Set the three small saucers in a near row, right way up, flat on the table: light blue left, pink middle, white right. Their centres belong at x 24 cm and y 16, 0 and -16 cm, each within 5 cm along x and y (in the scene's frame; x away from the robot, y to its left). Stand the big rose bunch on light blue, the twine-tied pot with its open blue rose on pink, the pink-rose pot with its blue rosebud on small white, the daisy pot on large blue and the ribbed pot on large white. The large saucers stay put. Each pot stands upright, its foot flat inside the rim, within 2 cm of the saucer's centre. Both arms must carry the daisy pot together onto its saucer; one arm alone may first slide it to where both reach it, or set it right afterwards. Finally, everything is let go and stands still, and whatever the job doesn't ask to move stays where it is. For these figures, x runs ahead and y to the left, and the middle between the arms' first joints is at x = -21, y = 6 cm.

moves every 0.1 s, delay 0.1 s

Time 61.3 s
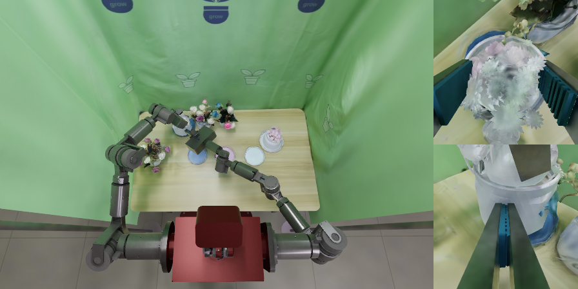C568 R458780385436548560568500573000e556731299 L452772397524592531578502437057e413681315

R503499509 L503500507
R502499507 L503501505
R503502504 L504502502501500501490
R504504502 L505504500502500502490
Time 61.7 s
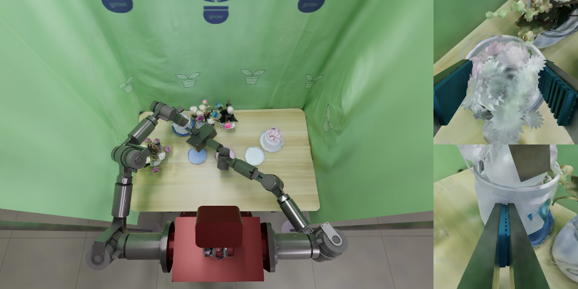C568 R459781387436548560568500573000e555726301 L453772399524592531578501437057e415686316

R503504501 L505503500503500502490
R503504501 L505502500503500502490e499497500
R503503501 L504502500502501502490e498499500
R502503500 L503502499502501502490
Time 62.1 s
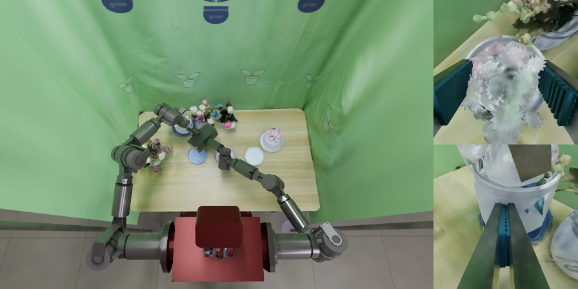C568 R460782388436548560568500573000e555727300 L454774399520591535578507437057e416684315

R501503499 L503502497
R501502499 L503501498502500501490
R502502499 L503502498
R502502500 L503501498501500501490
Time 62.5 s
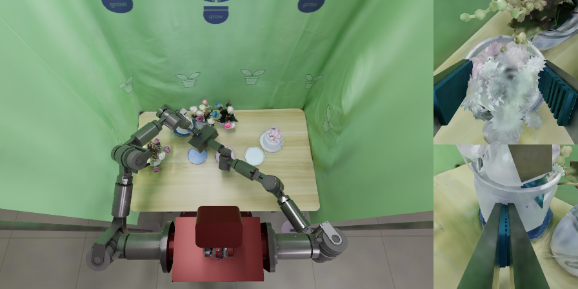C568 R461784387436548560568500573000e556729300 L455775399518591538577511437057e417682315

R501502499 L502501498501500501490
R501502499 L502501498501500501490e497499500
R501502500 L502501498501500501490e497500500
R501502499 L502501499501500501490
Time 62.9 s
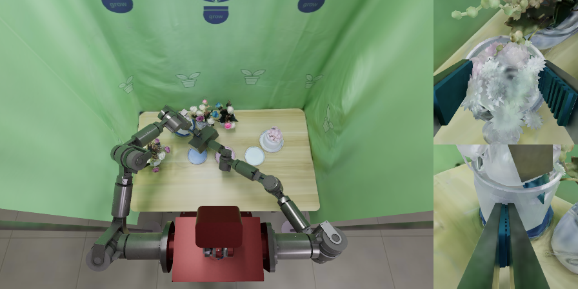C568 R461784387436548560568500573000e557730300 L456775398516591539577513437057e417681315

R501501499 L503502498501500501490
R501502500 L502502498
R501502499 L502501498501500501490
R501502499 L502501498
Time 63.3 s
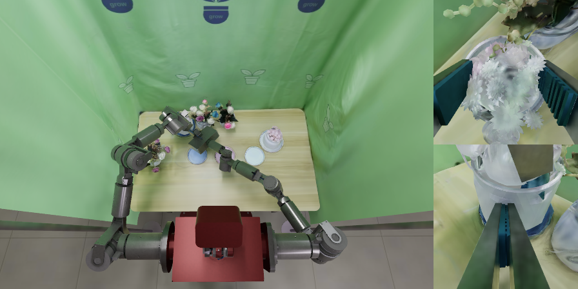C568 R461785387436548560568500573000e557731299 L456776398515590541576516438057e418680314

R501502499 L502501498502500501490e497500500
L503502498e496500501
L503501499
hold
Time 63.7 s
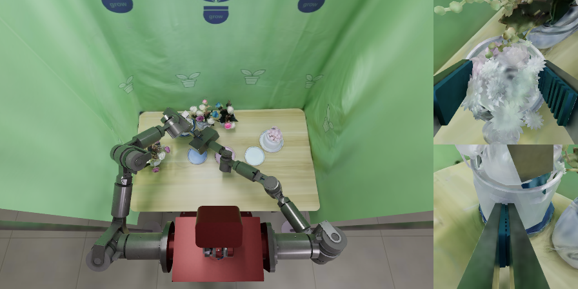C568 R462786386436548560568500573000e558732299 L456776397513589543576518438057e418679314

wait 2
R503501500e503504499
R509503497498500498500e512503505
R514503492495499496500e523498512
R517495489495496495500e530496515
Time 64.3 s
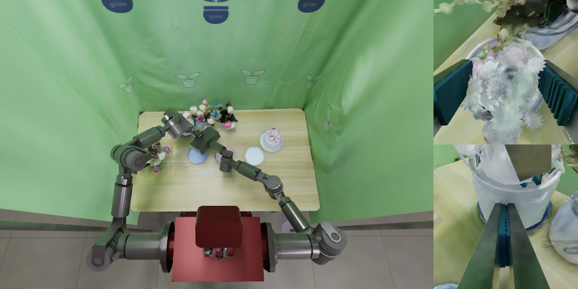C568 R464786385436550558567500574000e562733300 L458777396514590542577517438057e418679314

R515486487496494496500e532496514
R512482486497494498500e528496511
R508485491499495499500e519497506
R504494497e508499503
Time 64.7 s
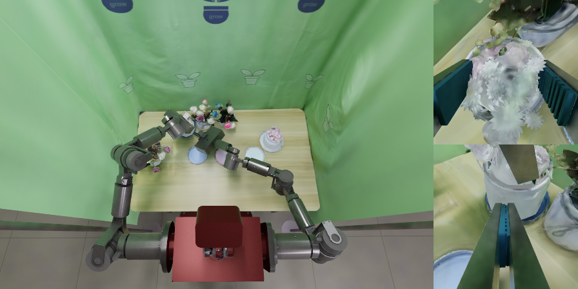C568 R469781380434556550561500579000e573731305 L458777396514590541577516438057e418680314

hold
hold
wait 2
L499500501e500501500
L497501505499499499490e500508502
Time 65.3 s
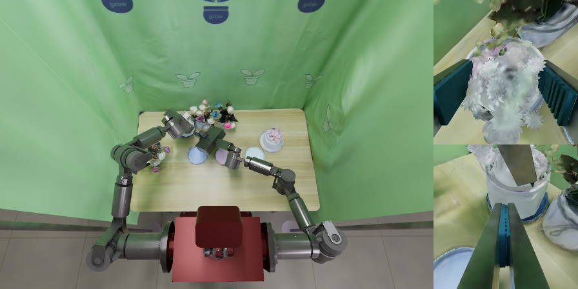C568 R470780379434556549560500580000e574731306 L458777396515590541577516438057e418680314

L494503509497498498490e499516504
L493505510495499497490e498523505
L493506509494499495490e498527505
L494508504494500494490e497526504
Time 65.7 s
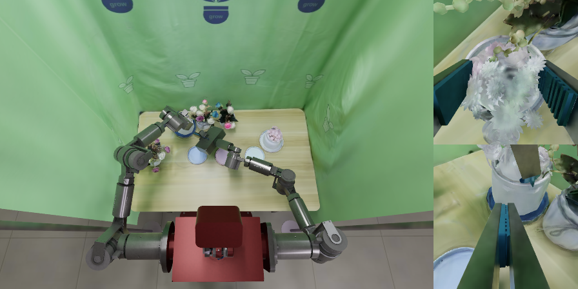C568 R470780379434556549560500580000e574731306 L456778400517591537578511438057e418687316

L495506503495501493490e497523503
L496504502497501494490e498519502
L497504499498500497490e498511501
L499502499e500506500
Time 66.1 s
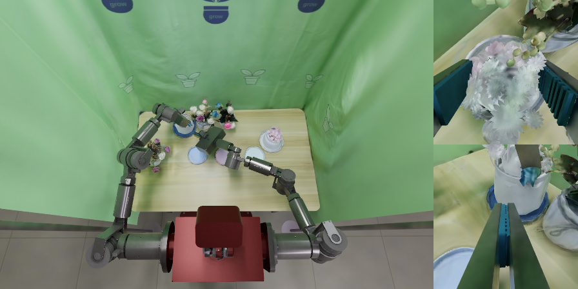C568 R470780379434556549560500580000e574731306 L454779402525591533578501437057e417695317

hold
hold
hold
hold
R500500500500500500540 L500500500500501500518
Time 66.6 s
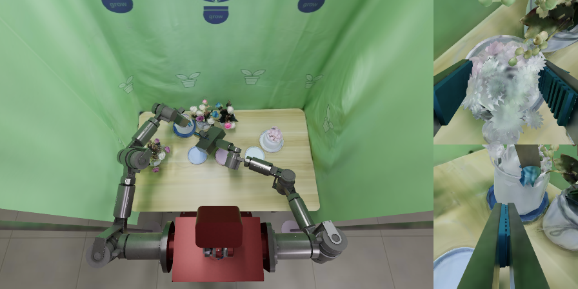C568 R470780379434556549560500580000e574731306 L454779402526591532578500437057e416696317

R500499500500500500540 L500500500500501500518
R501500500500500500540 L500500500500500500511
R500500500500500500534
R500500500500500500520
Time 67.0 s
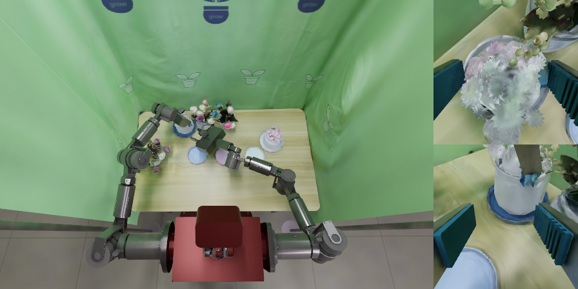C568 R470780379434556549560500580055e574731306 L454779402526591532577500437074e416696317

hold
hold
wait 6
L499497500e499497500
L497490498e494486500
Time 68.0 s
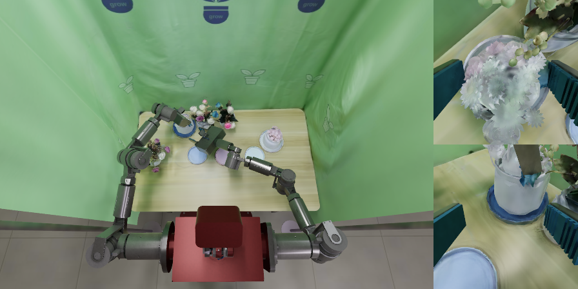C568 R470780379434556549560500580074e574731306 L454779402526591532577500437074e416695317

L495484494e488475498
L493477492500499500500e485466496
L493477489e485465494
L494480489500499499500e486469493
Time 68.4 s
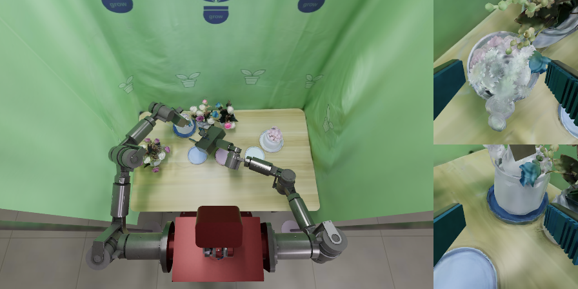C568 R470780379434556549560500580074e574731306 L452774399526591531577500437074e412687316

L495487493e491479495
L497495498e496492498
hold
hold
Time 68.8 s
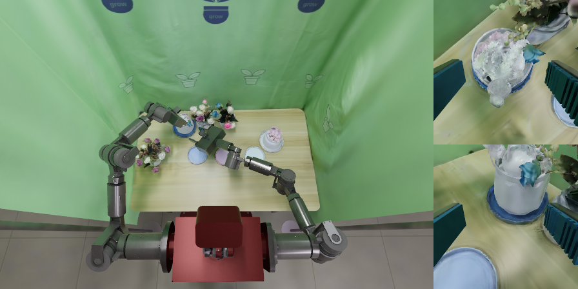C568 R470780379434556549560500580074e575731306 L450768396526591531578499437074e409678314

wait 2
R500500499e501503499
R499501495500500502500e503509496
R498501491500500505500e508517493
R500501488501500507500e511524488
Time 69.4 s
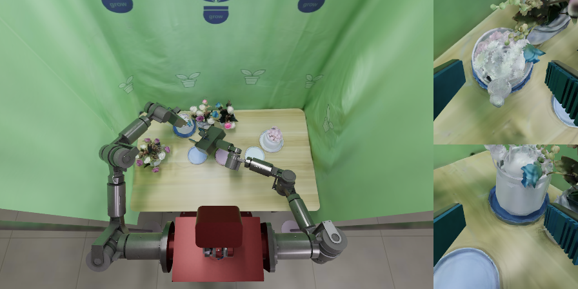C568 R470779378433555550560501580074e576734305 L450768396526591531578499437074e408678314

R504498488502500508500e515530483
R510496491502502509500e516533479
R518494495503504510500e518535474
R527492499504506509500e519535470
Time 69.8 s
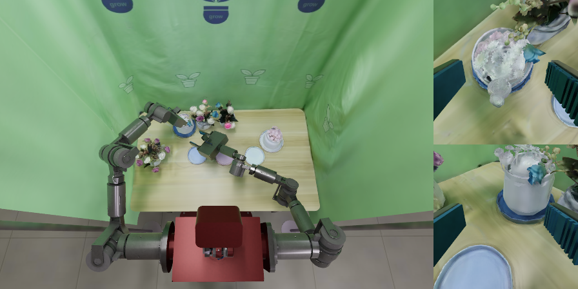C568 R472778373427544552561507579074e582746297 L450768396526591531578499437074e408678314

R536492504505508508500e518533467
R544493508506510507500e518530466
R549495510506512505500e517526465
R549498508506511502500e514521468
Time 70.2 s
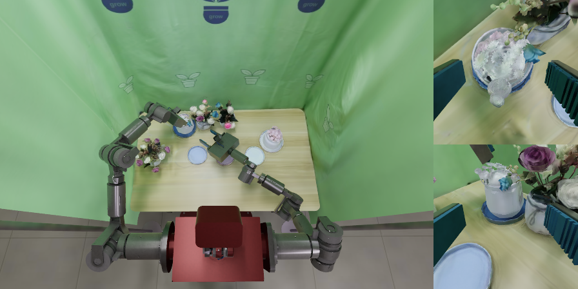C568 R488774375430531564569508572074e589759284 L450768396526591531578499437074e408678314

R545499507505509501500e512516472
R536500506503508501500e509511479
R523500503502505500500e505506487
R510501501e502503494
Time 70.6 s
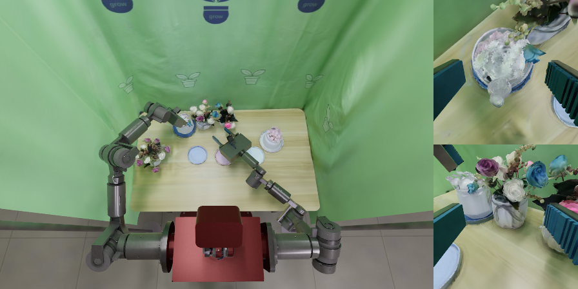C568 R504773378438525574577506563074e594766274 L450768396526591531578499437074e408678314

R503501501
hold
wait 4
R512501513501504500500e496501499
R534508538504511499500e487502497
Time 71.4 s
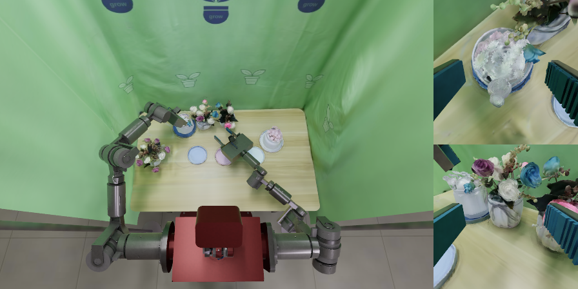C568 R506772379439524576578505562074e594766273 L450768396526591531578499437074e408678314

R545518546505514498500e481503497
R535520531503510498500e485502497
R512510510501503499500e493501499
R502502502
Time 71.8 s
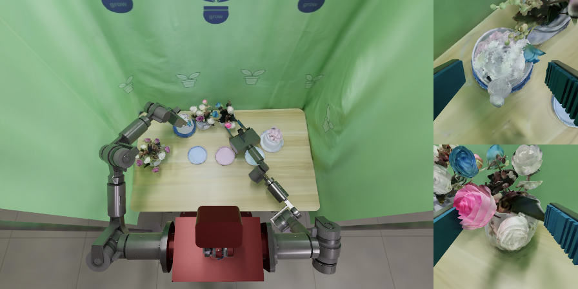C568 R522779394452521585587500549074e588767272 L450768396526591531578499437074e408678314

hold
hold
hold
R500500504e497499503
R499499515500501500500e490495509
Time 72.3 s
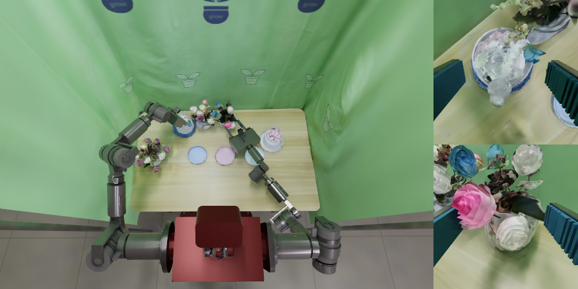C568 R521779394452521585587500549074e587767272 L450768396526591531578499437074e408678314

R497500525501502500500e482491516
R492499526e477488519
R489502520e480488516
R490499513e486491511
